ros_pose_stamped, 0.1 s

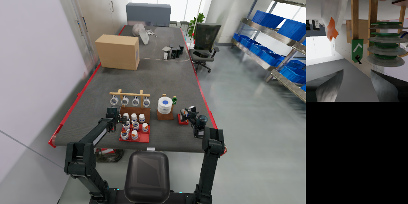R 577 -228 179, 84 54 -2, -54 84 1, 48. L 454 266 178, 68 1 -73, -2 100 -1, 58. Camera -72 11 930, 69 1 -72, 6 -100 3
right_pose: {position: {x: 0.5775, y: -0.2280, z: 0.1794}, orientation: {x: -0.200, y: 0.686, z: 0.200, w: 0.670}}
right_gripper: {position: 0.0481}
left_pose: {position: {x: 0.4542, y: 0.2660, z: 0.1781}, orientation: {x: -0.011, y: 0.931, z: 0.001, w: 0.365}}
left_gripper: {position: 0.0579}

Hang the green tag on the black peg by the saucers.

right_pose: {position: {x: 0.5755, y: -0.2271, z: 0.1824}, orientation: {x: -0.201, y: 0.685, z: 0.205, w: 0.670}}
right_gripper: {position: 0.0482}
left_pose: {position: {x: 0.4542, y: 0.2660, z: 0.1780}, orientation: {x: -0.011, y: 0.931, z: 0.001, w: 0.365}}
left_gripper: {position: 0.0587}
